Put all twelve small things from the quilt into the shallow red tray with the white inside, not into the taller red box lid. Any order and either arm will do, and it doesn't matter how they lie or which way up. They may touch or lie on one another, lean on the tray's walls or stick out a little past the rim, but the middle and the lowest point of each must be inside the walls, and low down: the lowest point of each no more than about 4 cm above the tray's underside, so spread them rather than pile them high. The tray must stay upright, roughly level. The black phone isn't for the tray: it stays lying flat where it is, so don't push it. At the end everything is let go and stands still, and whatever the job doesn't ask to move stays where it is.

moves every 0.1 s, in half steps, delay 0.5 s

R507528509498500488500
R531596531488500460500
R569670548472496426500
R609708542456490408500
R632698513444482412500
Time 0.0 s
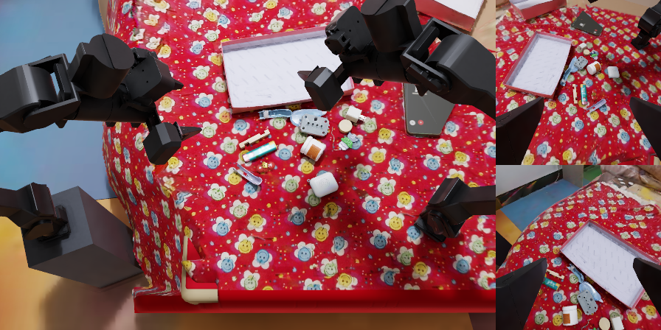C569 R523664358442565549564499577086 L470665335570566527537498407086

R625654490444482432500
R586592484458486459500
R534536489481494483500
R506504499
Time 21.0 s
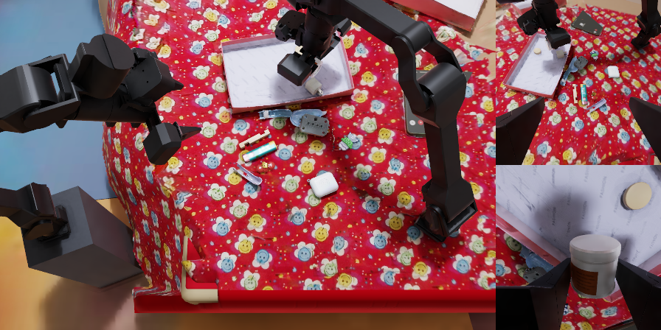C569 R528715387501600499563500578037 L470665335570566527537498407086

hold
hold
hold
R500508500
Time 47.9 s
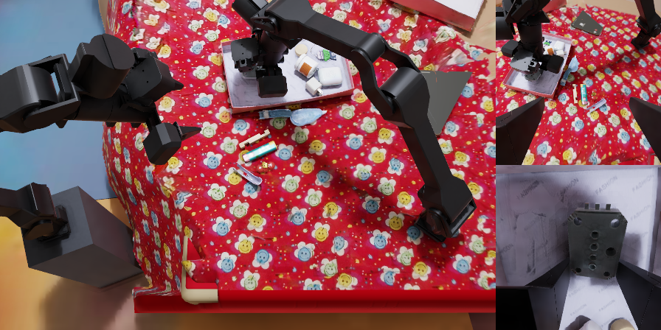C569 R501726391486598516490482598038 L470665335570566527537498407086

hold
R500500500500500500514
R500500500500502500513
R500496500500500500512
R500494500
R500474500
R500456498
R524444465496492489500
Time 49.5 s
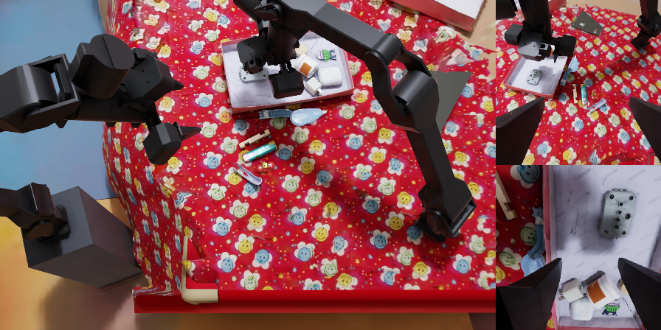C569 R510709379498600509480491598060 L470665335570566527537498407086

hold
hold
hold
hold
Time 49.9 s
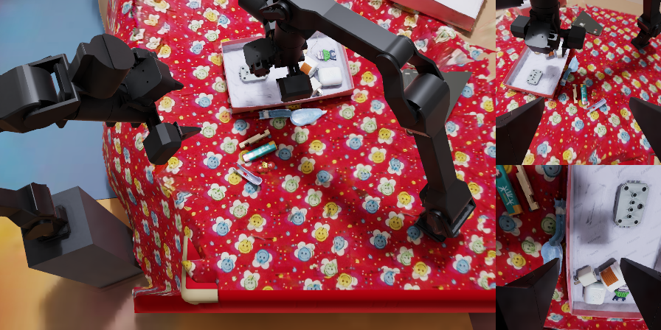C569 R513706375500600507481493598060 L470665335570566527537498407086

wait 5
R501502496
R506508487
R512518474
R520528463
R528536452
R535538449
R537540447
R536538451
R533532461
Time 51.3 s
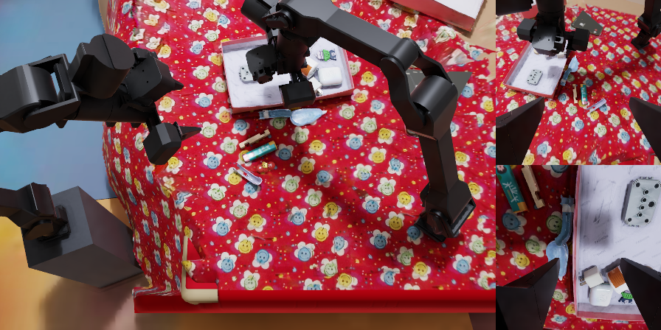C569 R514707372500600507480494598060 L470665335570566527537498407086

R522520475
R508508489
hold
hold
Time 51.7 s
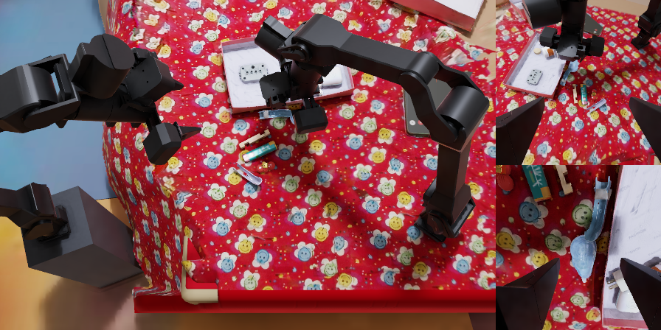C569 R521716361500600507480494598060 L470665335570566527537498407086

hold
hold
hold
R500508500500498500500
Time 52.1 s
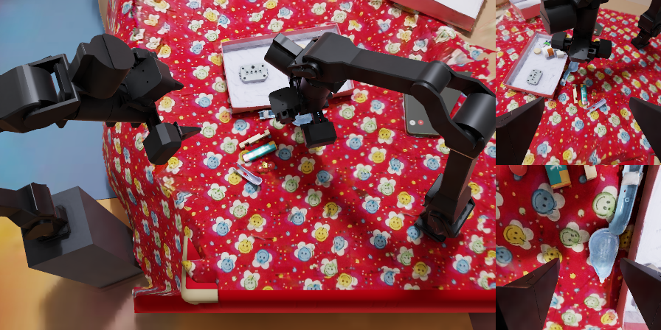C569 R525719356500600507480493598060 L470665335570566527537498407086

R502518500500496500500
R502526500500494500500
R504530501500492500500
R502530500500492500500
R500530500498494500500
R500530500
R500528500
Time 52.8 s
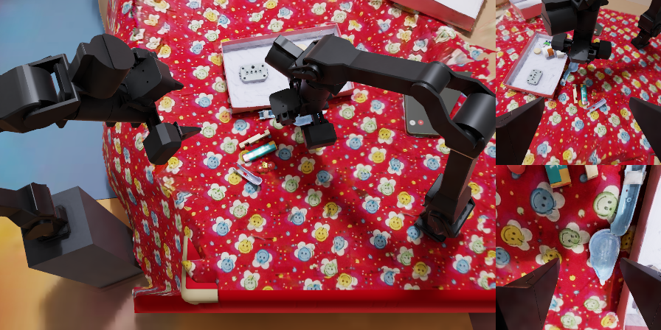C569 R525721356499600507479493597060 L470665335570566527537498407086

R500524500
R500518502
R502514488
R506508477
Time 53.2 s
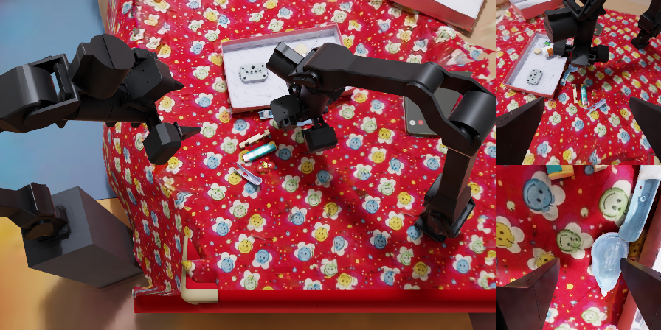C569 R525727357499600507475493596060 L470665335570566527537498407086

R506506473
R509508469
R508508473
R508508475
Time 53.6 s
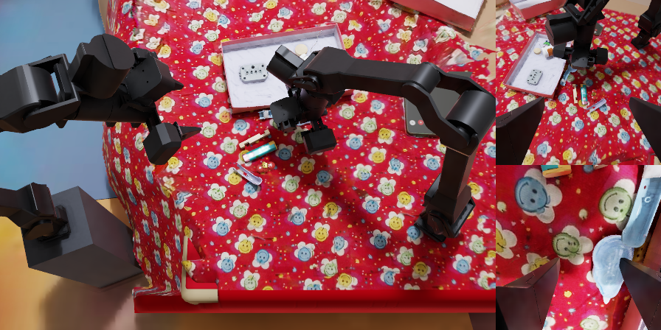C569 R525729357498600508475491596060 L470665335570566527537498407086

R507506479
R505506481
R505504483
R507504483
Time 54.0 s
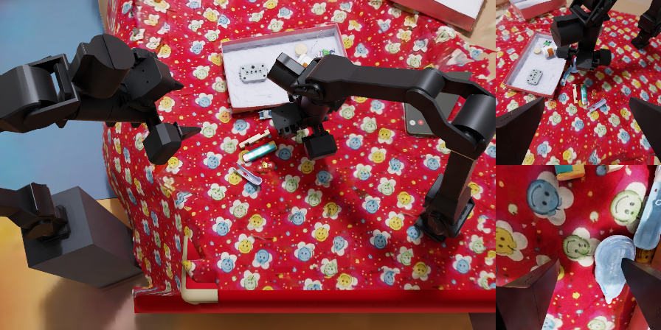C569 R525729354497599510475490596061 L470665335570566527537498407086

R507506485
R504506487
R504504487
R504506487
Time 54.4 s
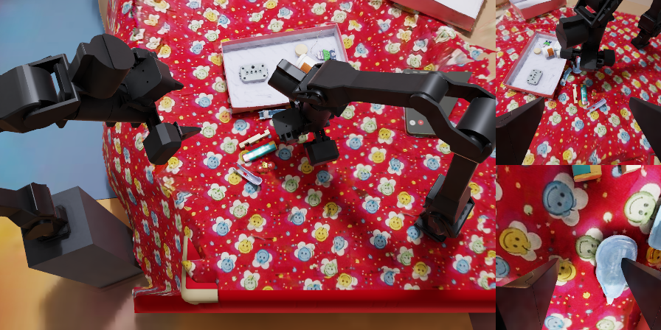C569 R526729351497600509474490596061 L470665335570566527537498407086

R502504486
R504504488
R506506487
R504506488
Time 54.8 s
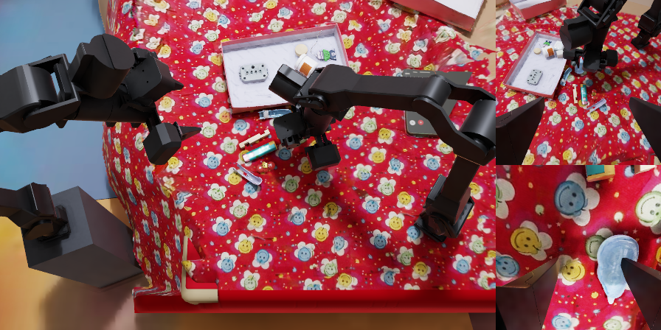C569 R527729348498600509474491596061 L470665335570566527537498407086

R504504488
R504504487
R504506488
R503504494
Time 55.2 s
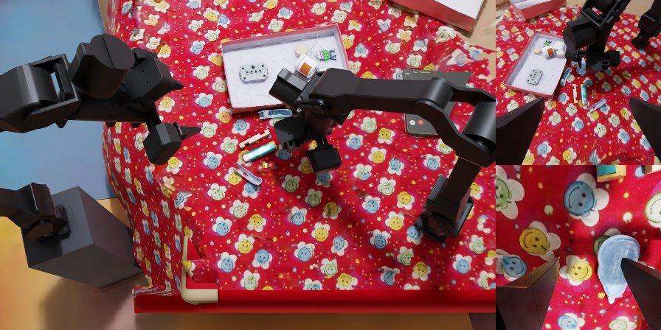C569 R527730346498600508474492596061 L470665335570566527537498407086

R503504496
R503502496
R503502496
R500500500500500500500
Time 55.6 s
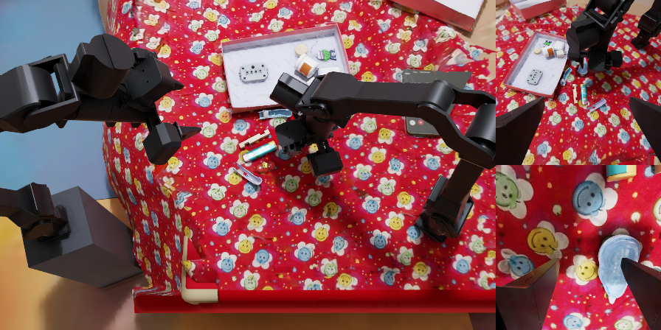C569 R528730345498600508474492596061 L470665335570566527537498407086

R500500500
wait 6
R500492500
R502484498
R496480512
R494480521500498500500
R492486525498496500500
R492492525
R492500523498496498500
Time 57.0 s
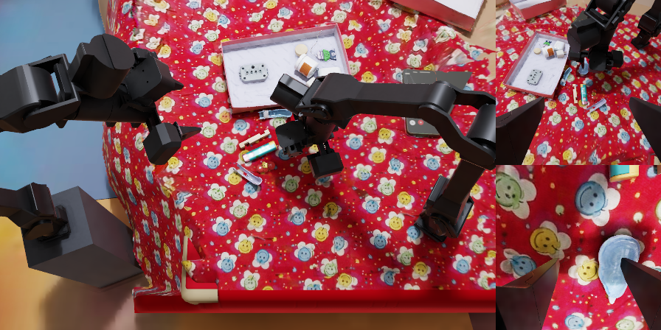C569 R528729344499600508474492596061 L470665335570566527537498407086

R492506523
R495512517
R496514513
R497518508
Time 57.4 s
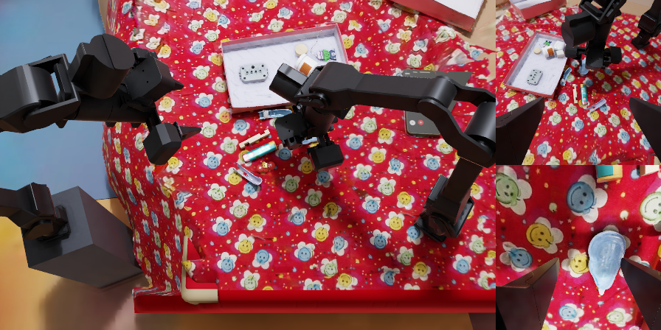C569 R527726347499600506473494596061 L470665335570566527537498407086

R497518504
R498512502
R498506502
hold
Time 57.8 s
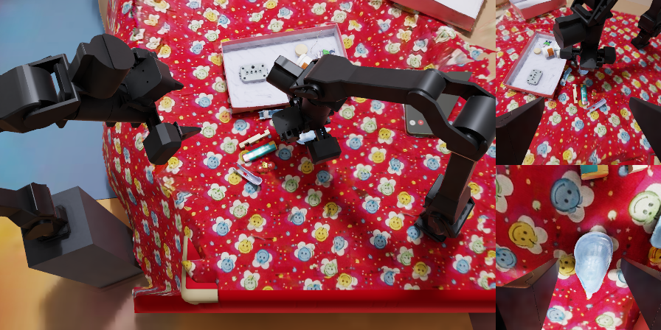C569 R527728351501600505471495596061 L470665335570566527537498407086

R499500504
R500500502500498500460
R500500502500498500460
R498500502500500500460
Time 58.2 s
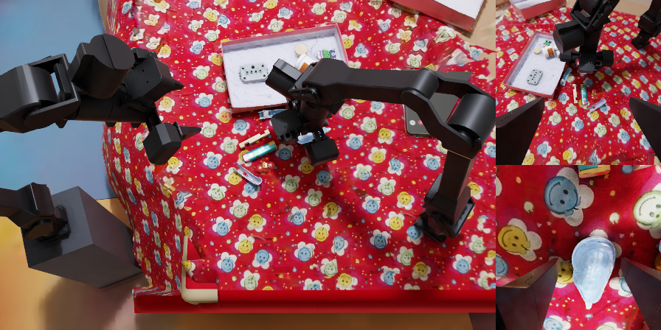C569 R526731351500600505471495596061 L470665335570566527537498407086

R498498502500500500465
R500498502502500500466
R500500502502500500466
R500474500
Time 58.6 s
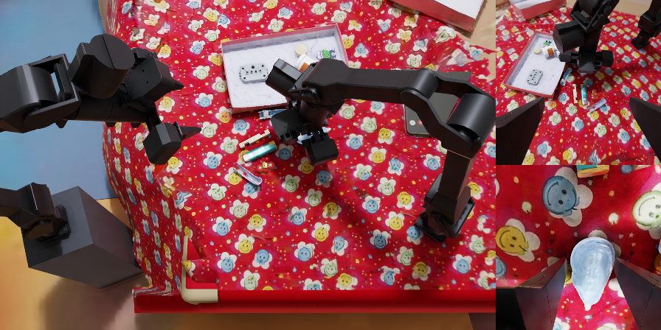C569 R526732351500600505471495596041 L470665335570566527537498407086

R502452498
R492422527499516504490
R481406552499532508490
R475406579499540508490
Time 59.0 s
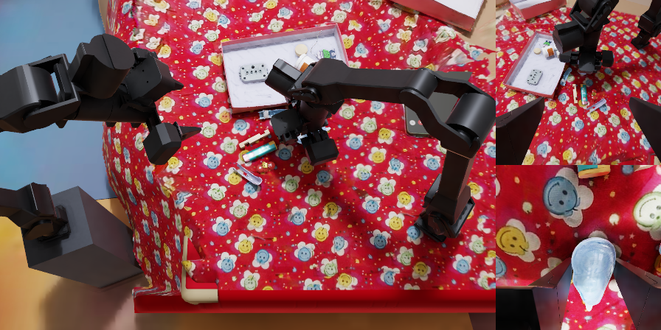C569 R526732351500600505471495595036 L470665335570566527537498407086

R474420587499540506490
R473428591499540504490
R471426591500540502490
R483454554498526502490
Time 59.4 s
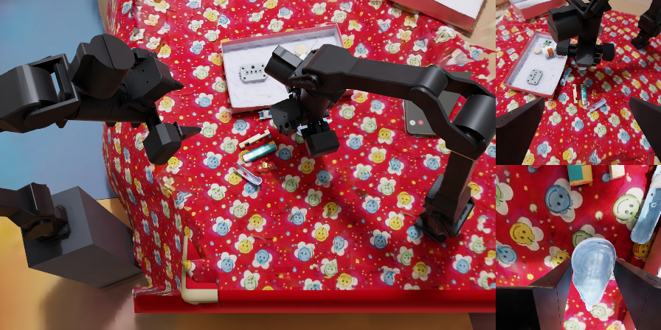C569 R525724352500600505473496596036 L470665335570566527537498407086

R495488515498508500490
hold
hold
hold
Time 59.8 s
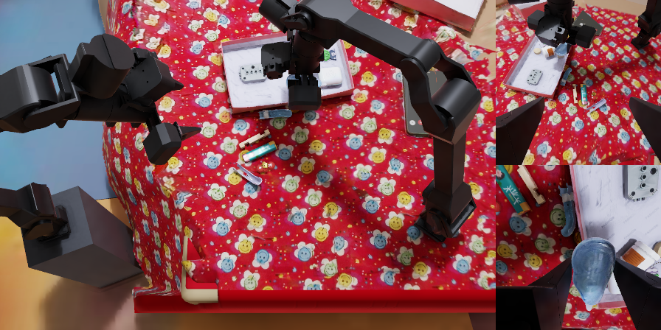C569 R519705372497600505506495600036 L470665335570566527537498407086

hold
hold
R491526519500504500490
R477584555502516502490
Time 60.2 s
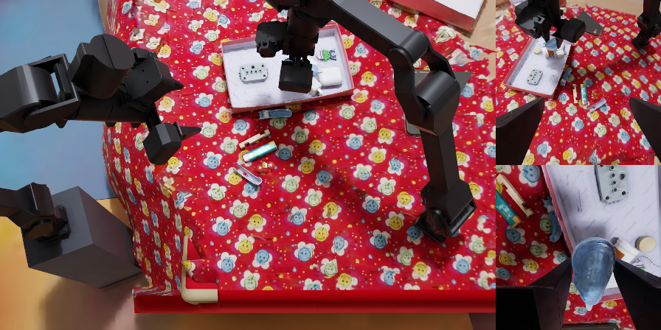C569 R518701376498600504513496599036 L470665335570566527537498407086

R470632582502524502490
R480620570500522502490
R491560533500510500490
R496510510
R498496502
hold
